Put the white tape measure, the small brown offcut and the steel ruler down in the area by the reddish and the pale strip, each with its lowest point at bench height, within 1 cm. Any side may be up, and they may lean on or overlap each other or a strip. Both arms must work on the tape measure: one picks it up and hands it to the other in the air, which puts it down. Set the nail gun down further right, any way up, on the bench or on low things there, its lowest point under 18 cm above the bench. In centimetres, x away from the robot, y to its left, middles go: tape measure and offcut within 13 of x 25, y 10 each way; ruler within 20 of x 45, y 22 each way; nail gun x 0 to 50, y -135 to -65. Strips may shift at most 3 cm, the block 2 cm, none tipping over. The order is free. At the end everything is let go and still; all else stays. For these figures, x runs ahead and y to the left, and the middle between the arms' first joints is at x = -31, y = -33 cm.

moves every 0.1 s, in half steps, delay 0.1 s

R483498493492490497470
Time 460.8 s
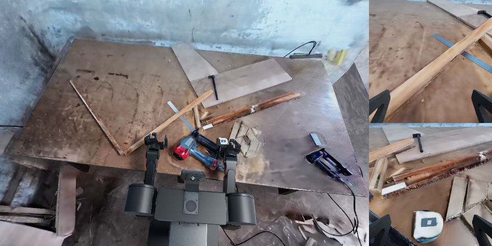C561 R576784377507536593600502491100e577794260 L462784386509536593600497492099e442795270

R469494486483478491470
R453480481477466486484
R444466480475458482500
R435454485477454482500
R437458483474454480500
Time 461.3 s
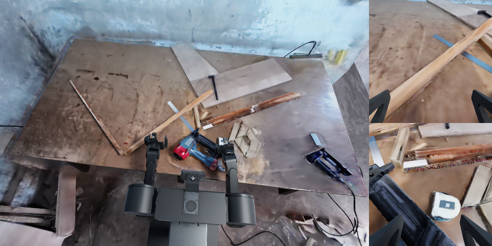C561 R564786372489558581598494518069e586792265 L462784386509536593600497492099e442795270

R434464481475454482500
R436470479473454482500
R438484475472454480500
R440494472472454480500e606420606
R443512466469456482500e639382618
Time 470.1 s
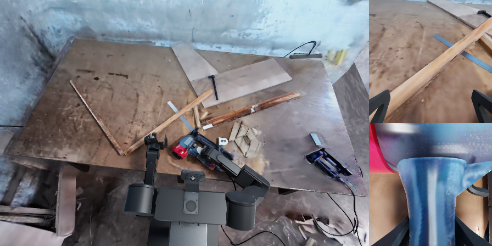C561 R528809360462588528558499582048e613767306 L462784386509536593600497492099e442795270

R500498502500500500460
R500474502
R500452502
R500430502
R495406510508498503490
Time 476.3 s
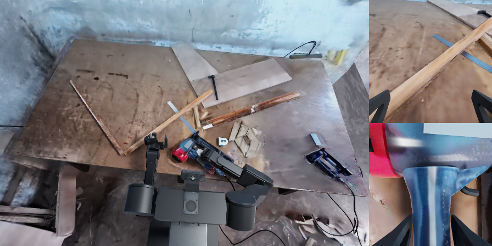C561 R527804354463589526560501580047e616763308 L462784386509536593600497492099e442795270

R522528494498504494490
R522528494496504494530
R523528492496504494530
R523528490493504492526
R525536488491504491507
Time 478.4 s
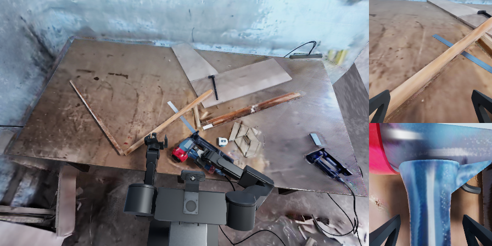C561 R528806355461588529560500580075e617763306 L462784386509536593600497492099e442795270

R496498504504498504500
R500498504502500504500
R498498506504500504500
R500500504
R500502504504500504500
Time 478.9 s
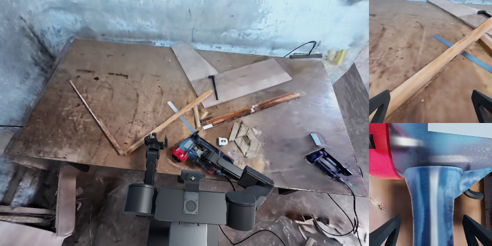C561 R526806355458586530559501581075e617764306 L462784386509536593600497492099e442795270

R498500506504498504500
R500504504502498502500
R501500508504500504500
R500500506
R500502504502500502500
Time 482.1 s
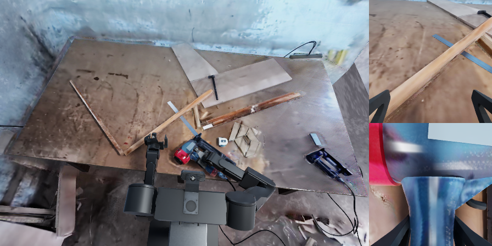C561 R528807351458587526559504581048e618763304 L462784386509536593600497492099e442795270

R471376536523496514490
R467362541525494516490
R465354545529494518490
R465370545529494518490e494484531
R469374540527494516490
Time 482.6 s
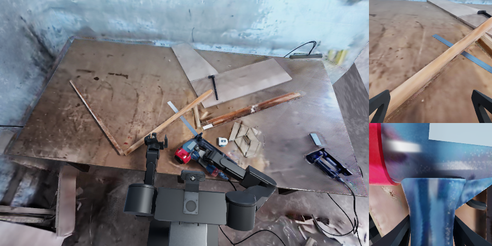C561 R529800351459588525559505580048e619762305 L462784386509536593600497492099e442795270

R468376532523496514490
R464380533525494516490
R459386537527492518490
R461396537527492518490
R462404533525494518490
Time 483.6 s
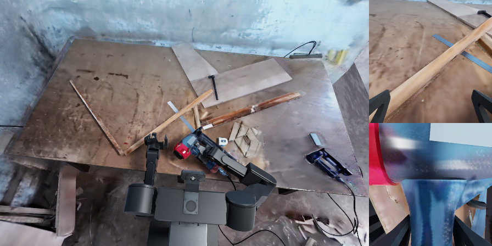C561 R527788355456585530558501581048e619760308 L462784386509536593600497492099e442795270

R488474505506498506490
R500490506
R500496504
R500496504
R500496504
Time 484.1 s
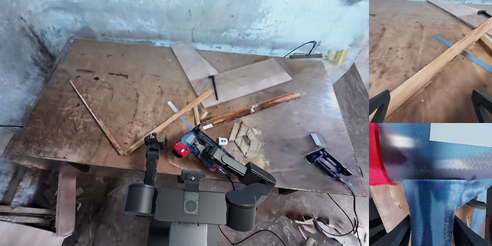C561 R525784355453582532557500582048e619759309 L462784386509536593600497492099e442795270

R500496504
hold
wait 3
R510500501
R520498503498504500490
R542498505498508498490
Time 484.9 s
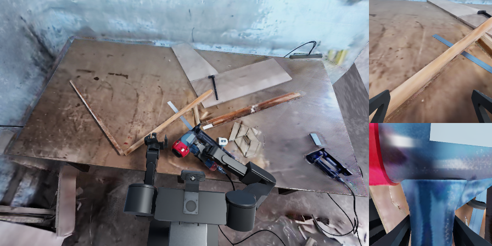C561 R525783356452582533557501582048e619759309 L462784386509536593600497492099e442795270

R561500506500510496490
R579500506500514494490
R587502506496516494490
R564508497496512496490
R564512495496512496490
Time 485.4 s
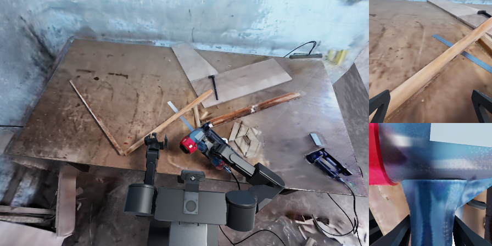C561 R538780359456582537565500576048e627753303 L462784386509536593600497492099e442795270

R568512491494512498490
R580510496494514496490
R594510503493518492490 L502498502492500501470
R597512507493520492490 L504496504484500501470
R591514507496518494490 L505480510490500501483
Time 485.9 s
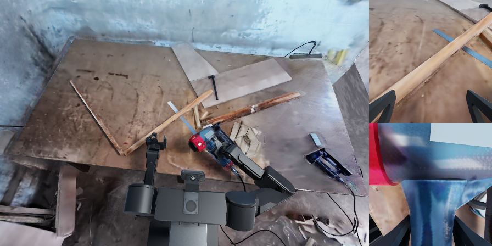C561 R552778359459582539571502570048e635746295 L462786385508542590600497492077e442795271

R595520507493518492490 L507468514490500503500
R603522508491520493490 L509474511482500503500
R609522512491522493490 L511470515482502503500
R617522515491526491490 L511468515484502503500
R617522515491526491490 L511472513484500501500
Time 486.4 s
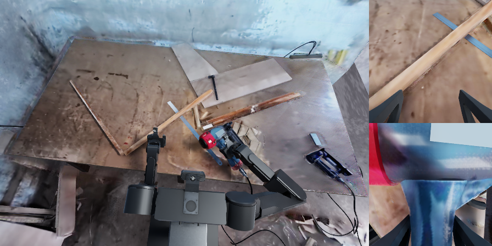C561 R567778361463583542578503563048e642738287 L463784386507559580600498493068e443795281

R617520511491524491490 L509474513482500501500
R595518507491518491490 L511476513490502501500
R599518509493520490490 L511480513492502501500
R605518510493522492490 L511488507482500501500
R623518509491526491490e515466461 L511482515480500503500
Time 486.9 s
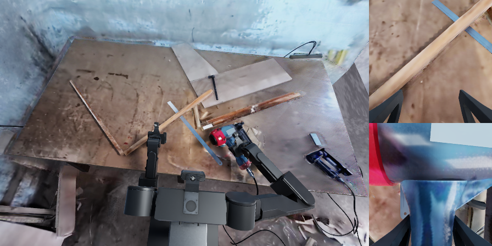C561 R582778364468584544584504554048e645731281 L464781387505574568600499493068e440791294

R611516508491524489490e512472467 L513482517490502501500
R613516510491524491490 L513488513488502501500
R613512508493522492490 L515496507478500502500
R627512509493524490490 L481486515478508526500e252278675
R619512505493524488490 L477484516488504521500e370336618
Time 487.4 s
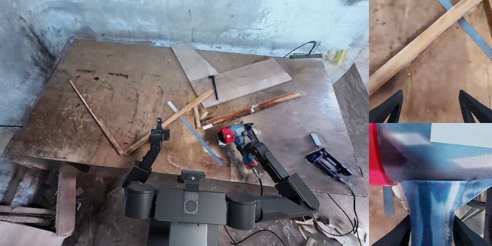C561 R595780366472585544589505546048e647728277 L469779388510583555599492494068e422778311

R623510507493526488490 L497492514491502517500
R623508505493524490490 L530512500476502504500
R633506506493526490490 L521494516480502507500e498396584
R623502503493524488490 L496480524495498508500
R629500503493526488490 L513502519501496508500
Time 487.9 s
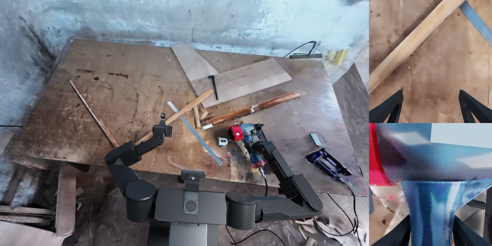C561 R610782369478587544593505536048e648725276 L473777390506591542600497492068e409749335

R631498502493526490490 L545526513502496504500
R641496506493528488490 L573528515504498502500e562492550
R627490505495526488490 L559512512e545476545
R629486507497524488490e505482486 L547508515508500503500
R629482509499522490490 L554516520514494501500
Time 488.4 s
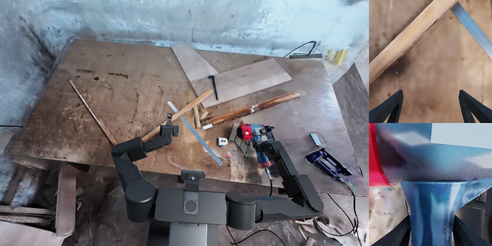C561 R624785370484589542596505526048e648725275 L482781392502589545600500496068e417746343

R639488510499528492490 L579530512514500501500
R620494499497526490490 L556522502508502499500e548506521
R614494496497522488490 L544532499504498500500e543508515
R608492496497518490490 L547528511512496503500
R614492502497522492490 L571524517516496499500
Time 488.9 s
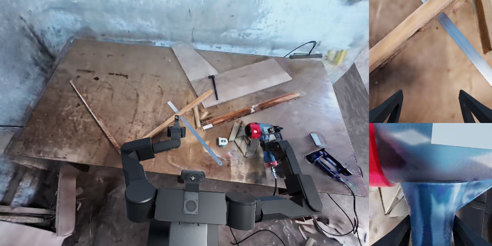C561 R637787372488590543598505518048e648726276 L494786395500583555600501499068e429749347

R606488496497520490490 L556526500
R608490490497520490490 L548538492500496502500
R607494486495518490490 L550534504508492503500
R614496490495520490490 L574538503508494501500
R601492486497518492490 L557534490e561546479
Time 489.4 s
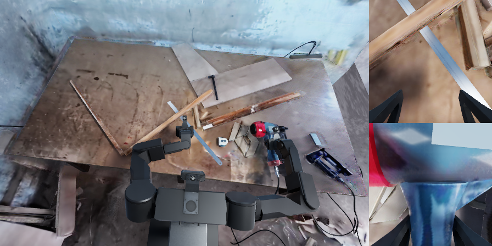C561 R647790376491590543599504513048e646728279 L511790399498576565600499504068e445755348

R601492483497520492490 L546532493500494502500e561542477
R601494483495518490490 L544532497498486500500
R601494484495518490490 L558530496498488500500
R599490481497518492490 L558520494502494500500
R588484475497516492490 L526520494e538530475
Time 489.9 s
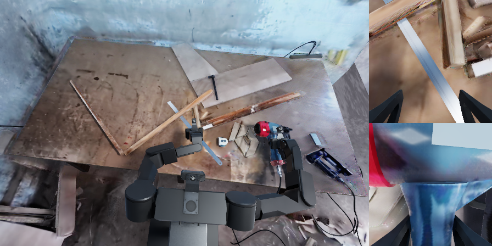C561 R653793377492590542600504509048e646730282 L522793399494574567600500509068e460761346

R584484474497516492490 L514520495496492500500e530528474
R578482476497514490490 L517526491492490499500
R577482478497512490490 L529518490496494500500
R574480476497512492490 L525512492
R574480476497514492490 L518512493496496500500e527518480
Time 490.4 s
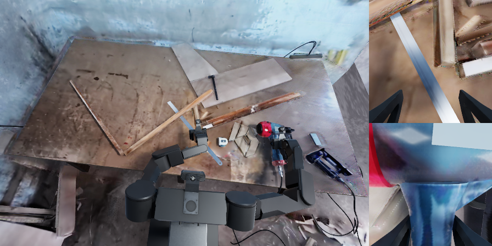C561 R656795377494590543600504507048e645730283 L527795398491574567599500514068e468764342

R576482474495514492490 L516514493496496500500e526522476
R576480474495514492490 L521522486494496496500
R576480474497514492490 L519518489496496498500
R574480472497512492490 L512512493
R572480471495512492490 L508510493
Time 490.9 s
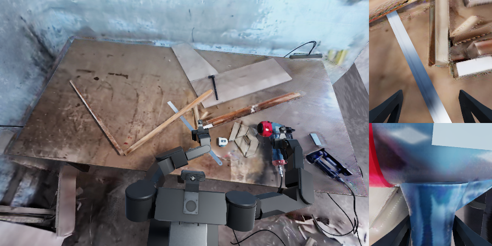C561 R658795378494590543600504507048e645731284 L530796398489574567599500516068e473766340

R570478473495512490490 L504510494
R568478473497512490490 L504510494
R566478473497512492490 L504508494
R566478471497512492490 L504504496
R564478473497512492490
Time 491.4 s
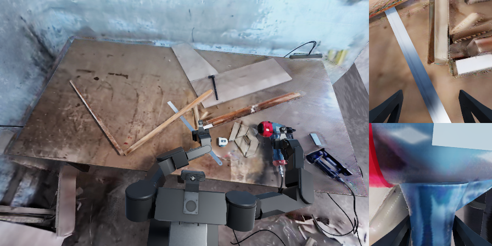C561 R659795377495591542600503506048e645730284 L531797398489574566599500517068e474767339

R553480478498510494490
R527488488500506496490
hold
R486504503
R486506503
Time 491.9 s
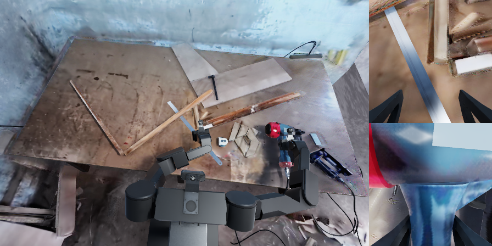C561 R669792374501591541600499500048e646727282 L531797398489574566599500517068e474767339

R488506503
R490506501
R494506500
R498506498
R502506496
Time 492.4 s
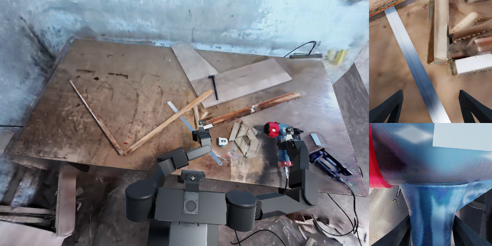C561 R667792375500591542600499501048e646727282 L531797398489574566599500517068e474767339

R502504496
R502502498
hold
hold
hold
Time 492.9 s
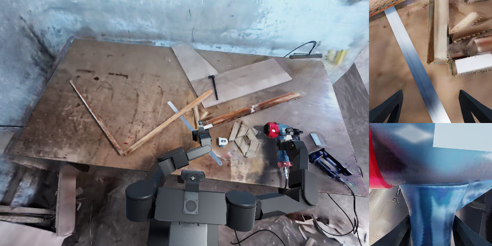C561 R667793374500591541600499501048e646728282 L531797398489574566599500517068e474767339

hold
hold
hold
hold
hold
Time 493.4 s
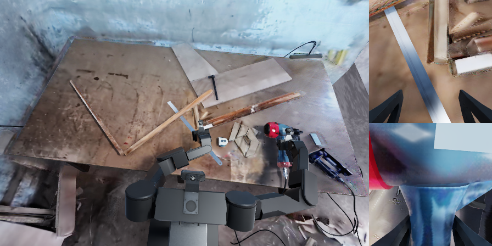C561 R667793374500591541600499501048e646728282 L531797398489574566599500517068e474767339

hold
hold
hold
hold
hold
R502518500
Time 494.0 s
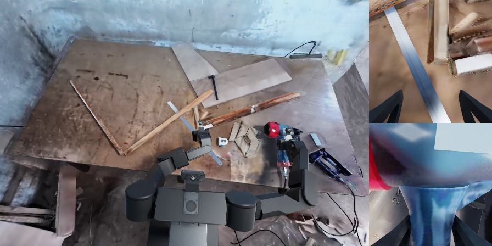C561 R667793374500591541600499501048e646728282 L531797398489574566599500517068e474767339

R502536500
R500550498
R498560494
R497556490
R499554486494500502490 Le503512488
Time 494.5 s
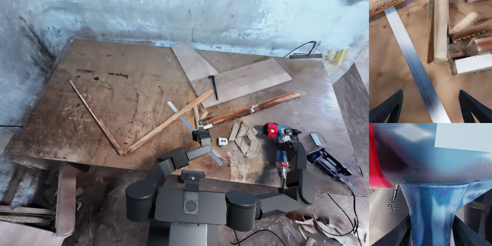C561 R667799376500590544600499501048e645731285 L531797398489574566599500517068e475767339

R497548486 L502514494490500501500e505510488
R497548488 L503532486478500500500
R497546488 L503532492476504504500
R495544488494500500490 L502528496478502504500
R495538488 L500514504486500503500
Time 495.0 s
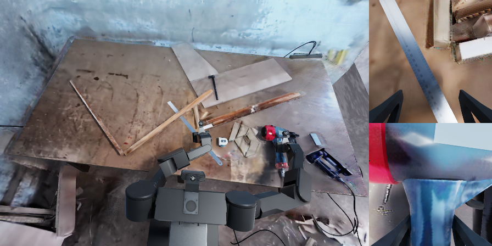C561 R667805375500590543600500501048e643733287 L532804394489584553599503515068e476768338

R495528490 L501504510
R493526490 L499500514500502502500
R493524490 L501502510
R493524490 L499506508500500502500
R493524490 L502508506
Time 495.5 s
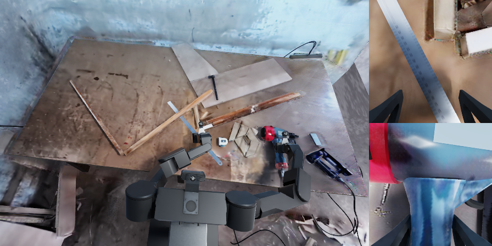C561 R668806375500590543600500501048e643734287 L532808394488587548599505515068e477768337

R493524490 L500510504498502500500
R491524491 L500512498e498496504
R491522491 L496508500e498494506
R491522489 L493496511504502506500
R491522489494498500529 L491492513
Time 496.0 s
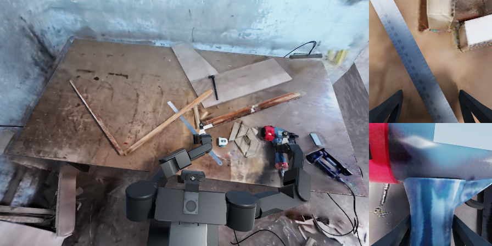C561 R668806376500590543600500501048e643734288 L534812392490589545599504514068e478768337

R491522489494498500529 L491490515
R491522489494500500525 L491488515
R493526482494500500506 L491488515
R493524482494498500500 L497488512
R493522484494498500500 L497490510
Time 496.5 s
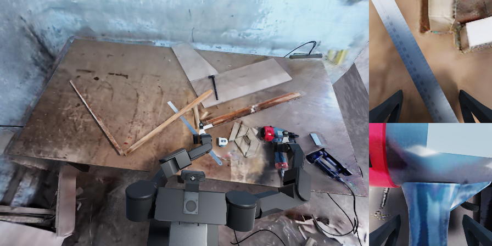C561 R668806376500590545600499500075e643734288 L533811393489588546599505514068e478768337

R493516490 L497494508
R494510494 L498498504
R496508496 L496498502
R494504500
R496500502
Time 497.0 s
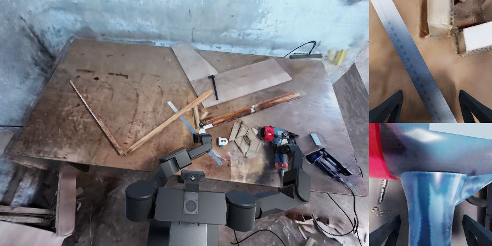C561 R668808375500590543600499501075e643734287 L533810394489588547599505514068e478767338

R496500502
hold
hold
hold
hold
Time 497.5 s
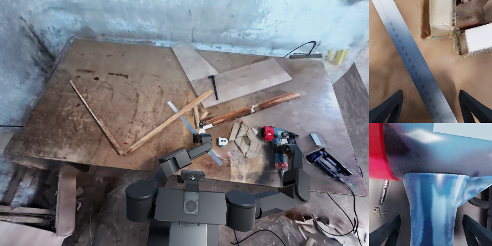C561 R667808375500590543600500501075e643734287 L533811394489588547599505514068e478767338

hold
R499480492
R499458484504500500500
R506434473508500499500 L500506500
R520416468508500497500 L502512500
R517436481506500496500 L502512496
R505448488506500498500 L501518492
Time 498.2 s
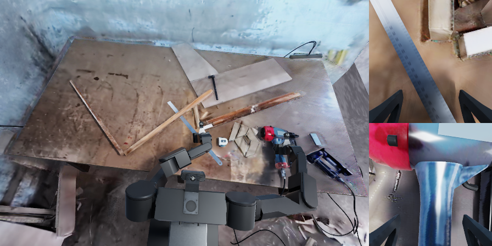C561 R666798370499589545600500501075e646729279 L533810395489587548599505513068e478767338

R499456484 L503518492
R507452479504498498500 L505522488494498498500
R517450485506502496500 L507522483494498498500
R513460489504502496500 L505524484494500498500
R505470492 L509524481494500496500
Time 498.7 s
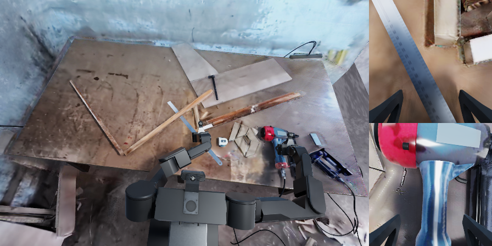C561 R666790367499588547600500501075e649722273 L531811397487586550599506514068e477767338

R507472491504500500500 L507526479492498497500
R513472491 L506526477492500499500e504504496
R515472491 L508524479494500498500e506502496
R512470493 L509516485
R509472491504502498500 L511516483494502498500
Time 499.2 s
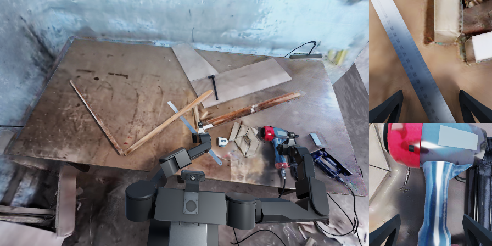C561 R665787366498587549600501502075e649719271 L532813396488586549599505515068e477768338

R512478495 L507516485494502498500
R512484495 L509516485
R510486499 L509516485
R510486499 L505516486
R510486499 L505516486
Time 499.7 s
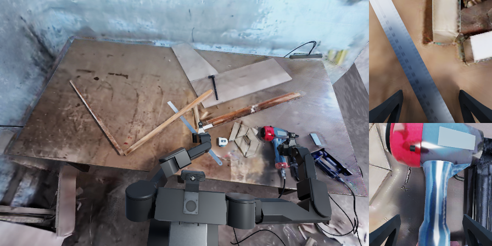C561 R665785365498587549600501502075e650718270 L532813396489586549599505514068e477768338

R512486499 L505516486
R510490499 L503518486
R506494500 L503518486
L503518486
L503516486
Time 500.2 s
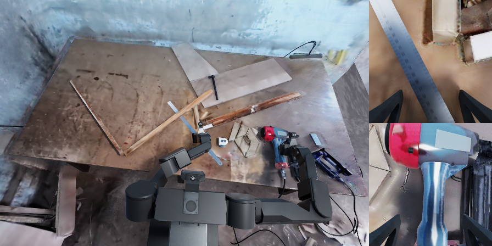C561 R666784365499587550600500502075e650717270 L532813396489586549599505514068e477768337

L503518486
L503516486
L503516486
L493516480498496500500
L482516473500490502500
L476516470502490502500
L470518470502490502500
L464518473502490502500
L466518472502490502500
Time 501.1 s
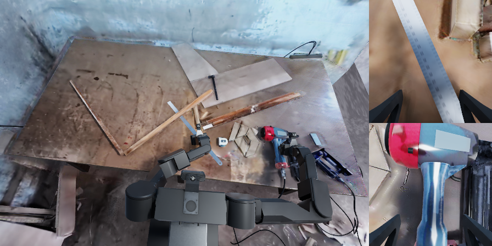C561 R666784365499587550600500502075e650717269 L528812393484584551597505523068e476769336

L466518472504490502500e482532469
L468518472502490502500e483534465
L469524466498486498500
L466518472502488500500
L462518473502488502500
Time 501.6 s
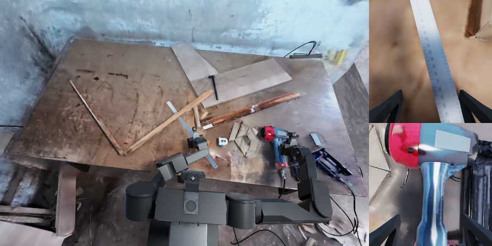C561 R666784365499587550600500502075e650717269 L520812389477581555594504534068e473774332

L462518473502490502500e483532461
L476518480e493536454
L484528469494492494471
L486520475496492496471
L484522473498494498485e501532454
